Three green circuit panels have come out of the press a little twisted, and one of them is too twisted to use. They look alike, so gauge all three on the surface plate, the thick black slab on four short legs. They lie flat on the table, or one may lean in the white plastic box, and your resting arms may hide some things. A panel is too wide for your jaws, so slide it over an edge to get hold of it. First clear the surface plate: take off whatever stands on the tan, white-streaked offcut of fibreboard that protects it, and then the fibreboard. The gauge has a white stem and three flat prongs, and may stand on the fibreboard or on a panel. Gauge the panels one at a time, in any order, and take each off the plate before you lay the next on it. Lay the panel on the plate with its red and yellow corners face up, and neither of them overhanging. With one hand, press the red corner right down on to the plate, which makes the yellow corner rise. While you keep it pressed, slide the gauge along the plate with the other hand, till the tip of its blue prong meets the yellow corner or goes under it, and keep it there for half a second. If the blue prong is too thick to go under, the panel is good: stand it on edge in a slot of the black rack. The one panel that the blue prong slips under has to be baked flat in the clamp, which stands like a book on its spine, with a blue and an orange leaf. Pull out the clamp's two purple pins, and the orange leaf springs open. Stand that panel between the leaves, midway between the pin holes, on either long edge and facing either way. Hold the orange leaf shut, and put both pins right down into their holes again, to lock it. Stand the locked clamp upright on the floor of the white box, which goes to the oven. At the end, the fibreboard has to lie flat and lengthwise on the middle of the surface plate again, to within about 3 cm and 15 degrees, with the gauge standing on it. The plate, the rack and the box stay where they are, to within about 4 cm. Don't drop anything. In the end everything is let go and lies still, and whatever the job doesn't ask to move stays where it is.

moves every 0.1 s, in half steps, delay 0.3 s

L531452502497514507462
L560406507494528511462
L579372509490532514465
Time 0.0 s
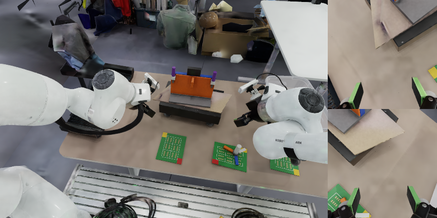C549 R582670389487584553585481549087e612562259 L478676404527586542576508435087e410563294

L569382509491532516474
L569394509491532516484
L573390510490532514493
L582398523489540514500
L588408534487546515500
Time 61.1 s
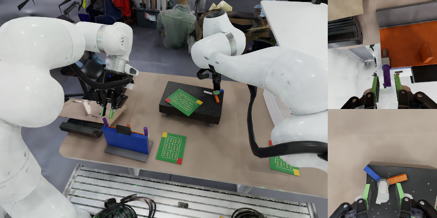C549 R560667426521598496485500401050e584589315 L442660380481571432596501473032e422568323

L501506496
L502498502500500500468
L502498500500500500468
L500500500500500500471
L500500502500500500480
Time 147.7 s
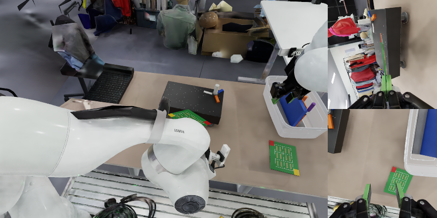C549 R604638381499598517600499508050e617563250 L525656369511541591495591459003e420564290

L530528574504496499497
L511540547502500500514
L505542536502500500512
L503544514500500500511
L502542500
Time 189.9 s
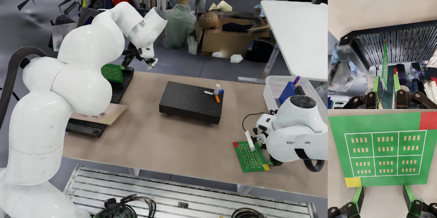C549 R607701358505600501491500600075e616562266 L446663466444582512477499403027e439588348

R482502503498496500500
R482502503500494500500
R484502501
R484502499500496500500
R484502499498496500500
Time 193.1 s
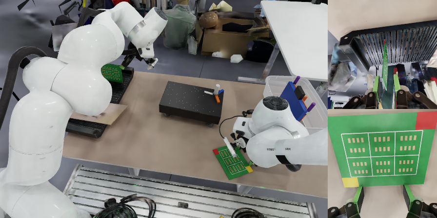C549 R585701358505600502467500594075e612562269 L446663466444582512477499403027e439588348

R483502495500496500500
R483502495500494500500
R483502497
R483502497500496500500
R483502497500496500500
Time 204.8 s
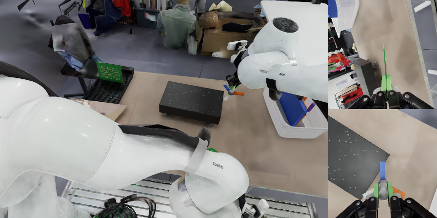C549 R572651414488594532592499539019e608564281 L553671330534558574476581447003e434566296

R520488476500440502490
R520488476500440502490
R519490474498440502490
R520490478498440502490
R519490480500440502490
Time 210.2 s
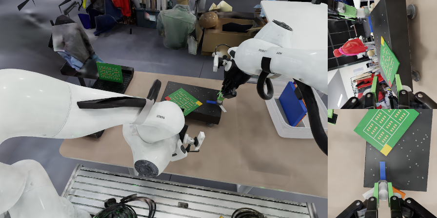C549 R558661406466594505516501599019e607567290 L515663391532542585486591460028e416563297

L483504530481492508494
L477512561477492508500
L482530567481494506500
L499560557487496507500
L511556549
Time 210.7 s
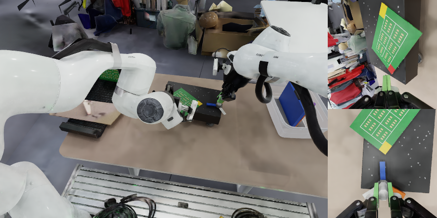C549 R559664406466594505516500599019e607568291 L505660408519566573485575436000e415563301

L508534523
L505510507
L500492500
hold
L498504500
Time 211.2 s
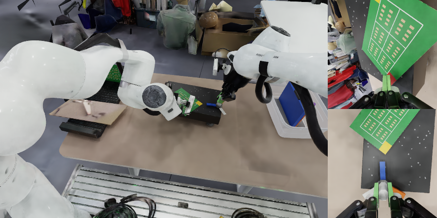C549 R559664406466594505516500599019e607568291 L504671419515571568484570430000e423566312

hold
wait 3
R495504507 L498508502
R492508512 L495514505
R492506512 L497512505
R493504507 L498508502
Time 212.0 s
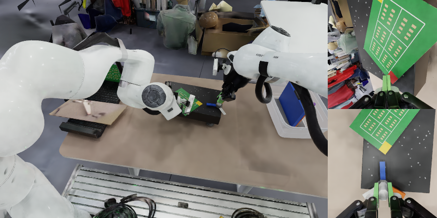C549 R559664406466594505516500599019e607568291 L504670419515571569484570431000e423565312

R493504507 L500508500
R495506505 L498512500
R499508504 L500512500
L500516500
L500520500
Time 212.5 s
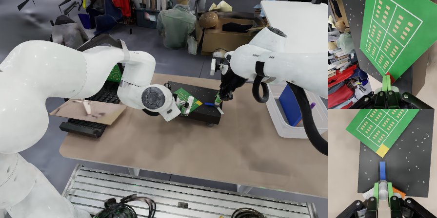C549 R557666409466594505516500599019e607569294 L504673419515571569484570431000e424566313

L498520498
L497520496
L497520496
L497520496
L497520496
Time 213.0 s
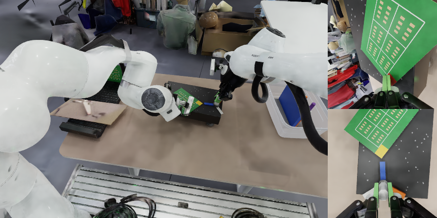C549 R557666409466594505516500599019e606569294 L504673420515570570484571432000e424566314

L497520496
L497520496
L497520496
R496502499 L497520496
R492502500 L497520496
R488502500 L497520496
R488502500 L497520496
R490502502 L497520496
R490502502 L497520496
R488502502 L497520496
R488502502 L497520496
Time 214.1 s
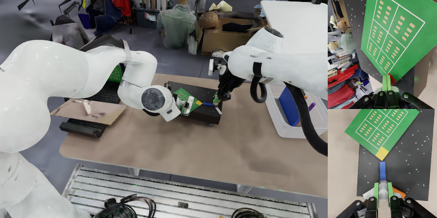C549 R555666409466594506516500599019e606569294 L504673420515570570484571432000e424566314

R486502503 L497520494
R500500500 L497520494
L497520494
L497520494
L497520494
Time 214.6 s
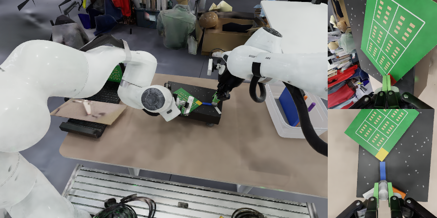C549 R555666409466594506516500599019e606569295 L504673420515570570484571432000e424566314

R498500500 L497520494
L497520494
L497520494
L497520494
L497520494
L497520494
L497520494
L497520494
L497520494
L497520494
L497520494
L497520494
L497520494
L497520494
L497520494
L497520494
L497520494
L497520494
R516476497 L497520494
R531454494 L497520494
R568428485 L497492482
R591424474 L495464473
R612434466502502500490 L509450443509504496540
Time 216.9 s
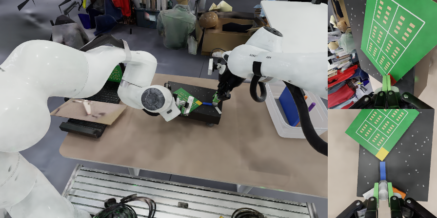C549 R555666409466594505516501599019e606569295 L504673420515570570484571432000e424566314

R615442464 L525448426523506494540
R568466475 L545476406535508489537
R519488490 L551482405539508489528
R488504502 L551484405540512488520
R499500504 L549484403540510488511
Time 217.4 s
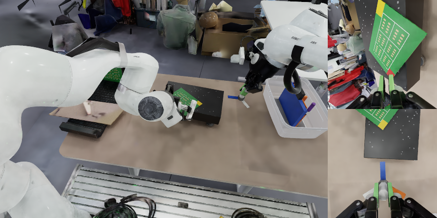C549 R580648403466594506517500598019e611564281 L508664408520563575484578439015e418564304

R508492500 L526488446523506492500
R502496498 L505496485507502497500
L491498516
L499496504
L505500493
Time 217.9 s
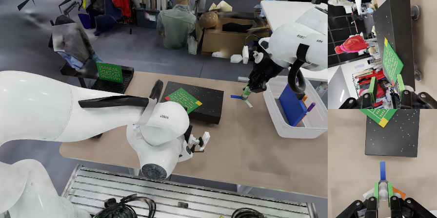C549 R581647402466594506517500599019e611564280 L519661387531537588487593465039e417563296

hold
hold
hold
L506530511
L512558522
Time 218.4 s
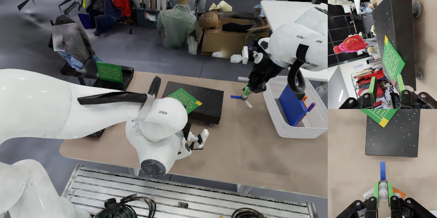C549 R581647402466594506517500599019e611564280 L519661389531538587487593464039e417563297

L521570533
L525554536
L519526533
L512518530
L512512528
L514514530
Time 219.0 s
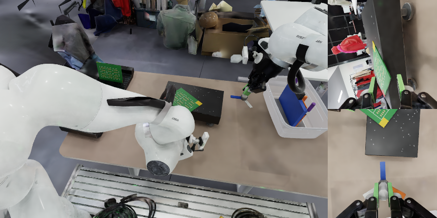C549 R581648402466594506517500599019e611564280 L521672394530538587487593465039e427565305

L510510519
L505504507
L504498497500500500460
L502498498500500500460
L500502500498500500464
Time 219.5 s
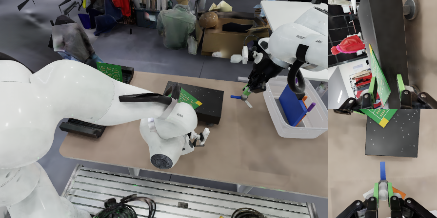C549 R581648402466594506517500599019e611564280 L524676401530538587487593465039e432567311

L498502500498500500472
L500500500500500500481
L498508498498498500486
L498510498498498500487
L498510498498500500487
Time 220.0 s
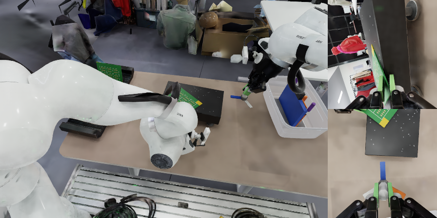C549 R581648402466594506517500599019e611564280 L524675401531537587487593465013e432567310

L498510498
L498510498
L498510498
L498510498
L501472504
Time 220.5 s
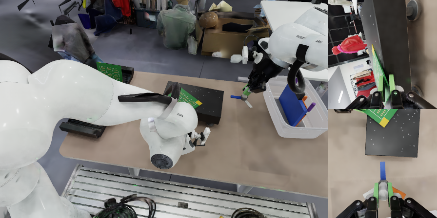C549 R581648402466594506517500599019e611564280 L524675401531537588487593465013e431567310

L502434510
L505404515
L501410514498498500493
L501458506
L504486501
L502506498
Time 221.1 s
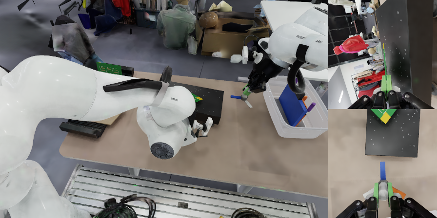C549 R581648402466594506517500599019e611564280 L525661403531538587488593465003e425565306

hold
L504492501
L502494502
L502496502
hold
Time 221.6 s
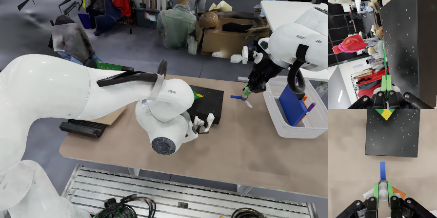C549 R581648402466594506517500599019e611564280 L525658403530538587487592464003e424564304

hold
L449496522493496507497
L398492544488490512497
L366488556483488516497
L377488550485490515497
L385496547485486515497
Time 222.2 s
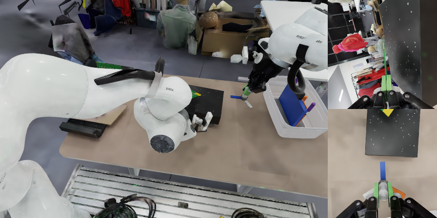C549 R581648402466594506517500599019e611564280 L519657407527540587486591462003e422564304

L382496551483484518497
L381492549478482523497
L381492549476480523497
L383492547473478528497
L383490549471476530497
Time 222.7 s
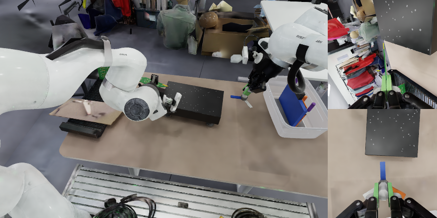C549 R581648402466594506517500599019e611564280 L489655420511553584479584449003e411563299

L385490548468472533497
L385492550466470533497
L390502552464470535497
L390508554466470535497
L432538537477480521497
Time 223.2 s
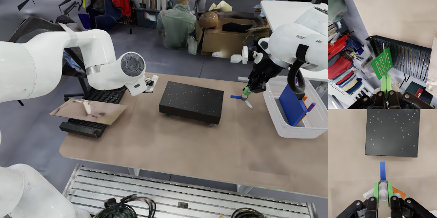C549 R581648402466594506517500599019e611564280 L453652434473572564474559423003e410564301

L473560519489492508497
L496576501
L494572501
L499542506
L501512504
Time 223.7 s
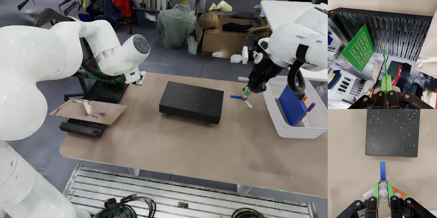C549 R581648402466594506517500599019e611564280 L434660442448575542480537409003e419566315

L501490504
hold
hold
hold
L503506504500502498497
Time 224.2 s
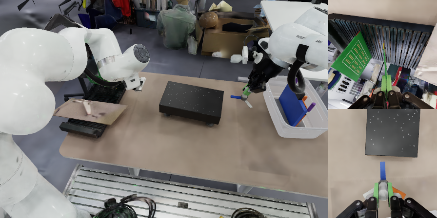C549 R581648402466594506517500599019e611564280 L433668442448574542480537409003e421567319

L503512506499502494497
L501512506
L499510506
L503508506500502498497
L503510506
L499510506
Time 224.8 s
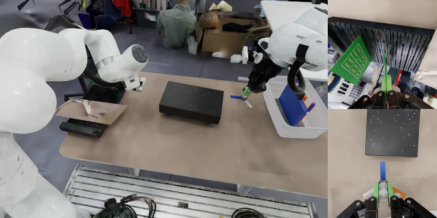C549 R581648402466594506517500599019e611564280 L434670443450576542480537409003e421567319

L499508504
L501508506
L501508506
L500500500
hold
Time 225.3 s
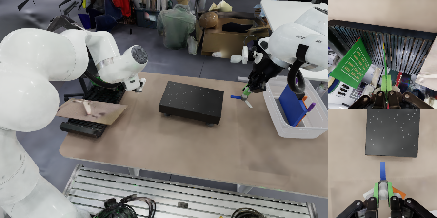C549 R581648402466594506517500599019e611564280 L434672444451576542479537409003e422568320

hold
hold
hold
L500502500
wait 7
L500508498
L499508494
L498506492
L498504490
L496504491
L496502491
L498502500489500504497
L502500512477500506497
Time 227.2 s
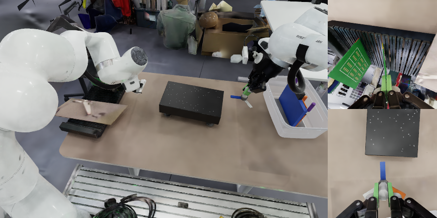C549 R581648402466594506517500599019e611564280 L434673443451576543479537410003e422568320

L504500520471496508497
L506502521471498508497
L506502519475500507497
L505502517478498504497
L505502515482498503497
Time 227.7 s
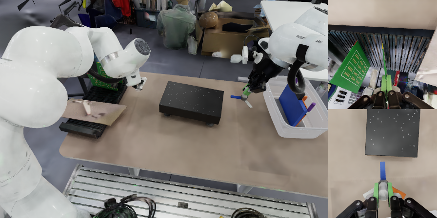C549 R581648402466594506517500599019e611564280 L434672445449579534478526406003e424569324

L505502515484500503497
L505504515484500503497
L505504515484498503497
L505504513486498503497
L505504507494500501497
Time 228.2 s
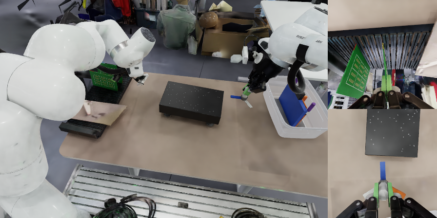C549 R581648402466594506517500599019e611564280 L435672449445581518477506403003e430574333

L504504501
L504504499
L504506499
L500500500
hold
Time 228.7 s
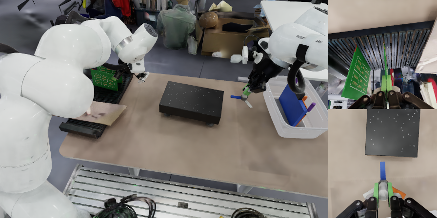C549 R581648402466594506517500599019e611564280 L436672451443581513477500403003e432577337

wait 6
L502500500500500500514
L502500500500500500511
L500500500500500500509
hold
hold
hold
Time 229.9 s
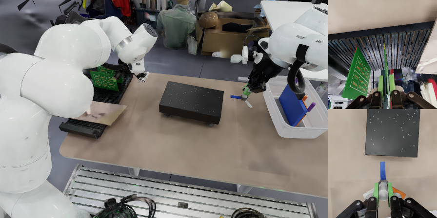C549 R581648402466594506517500599019e611564280 L436672451444582513477500403013e432577337

hold
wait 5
L507488497500500502514
L517476495500500502514
L523466494500500500511
L521468494
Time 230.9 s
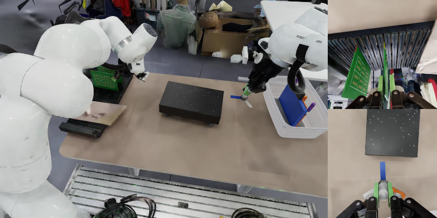C549 R581648402466594506517500599019e611564280 L436672451443581513477500403015e432577337

L517472495
L519474494
L513484495
L504496497
L498504500
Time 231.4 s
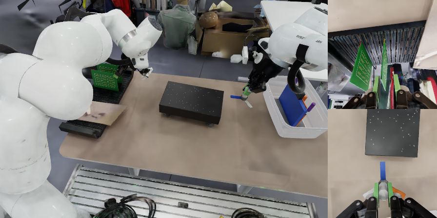C549 R581648402466594506517500599019e611564280 L441664450443581513477500403027e433576335

hold
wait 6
R459484520 L487460494495490497508
R418470538 L471422487491482494508
R392462551 L431442479481466485506
R405466549 L405500471475452478500
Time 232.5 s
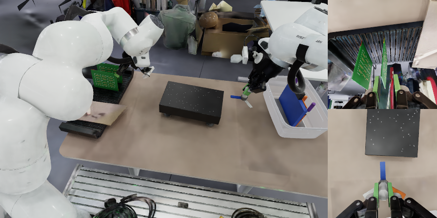C549 R580647403466594506517499598019e611564281 L442662450443582512478500402028e432577335

R414464549 L390542476471448475500
R407462548 L399530481473450477500
R444480529 L409512473474450479500
R488496510 L405516473474448479500
R514500497 L400524476471448477500
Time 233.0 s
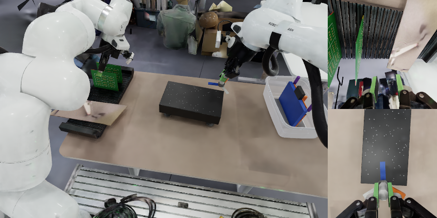C549 R555638415466594507517499599019e607568293 L420658443460589477515481403036e427580343

R501496496 L400522478473448477500
R495498497 L410516477475450474500
L418516475476452470500
L427518471479452465500
L432520472481452465500
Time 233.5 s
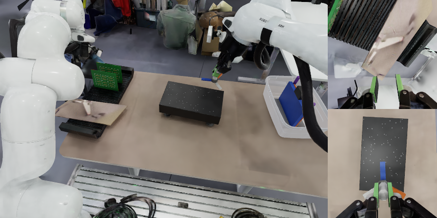C549 R550636417466594506517500599019e605571297 L393664435498583444550452428036e413594359

L443518470485454462500
L450518471485456462500
L456520470486454460500
L457518467488456458500
L459518467490456457500
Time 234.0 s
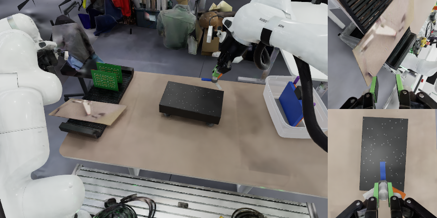C549 R550636417466594506517500599019e605571297 L374669427550564441554424463036e388610365

L463518466490456457500
L465520468492456457500
L461520467492456457500
L461518469490456457500
L461518469489456455500
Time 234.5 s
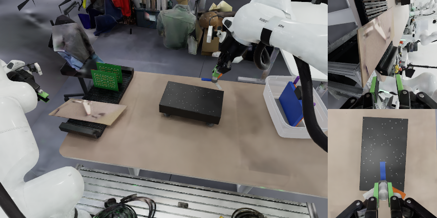C549 R550636417466594506517500599019e605571297 L362675418589531466529405489036e367618359

L481510483493474475500
L497500496499494494500
L512490510501506506500
L509496504
L497506494
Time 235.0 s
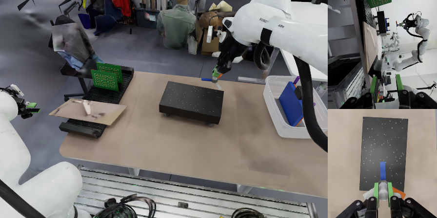C549 R550636417466594506517500599019e605571297 L352680410600498498498400500036e355622350

L497502494
L505496503
L505498503
hold
L497502496
